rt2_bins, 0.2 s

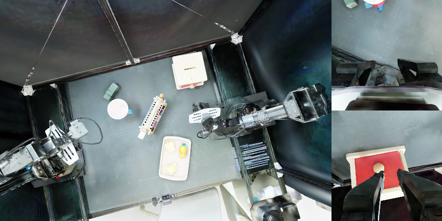R 115 -258 107, 59 11 -80, 2 99 15, 14. L 74 279 253, 4 -9 -99, -92 -39 0, 39. Camera 41 -83 1002, 9 -3 -100, -25 -97 0

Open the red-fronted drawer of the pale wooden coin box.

0 152 123 125 121 114 132 195 128 128 128 128 128 128 87
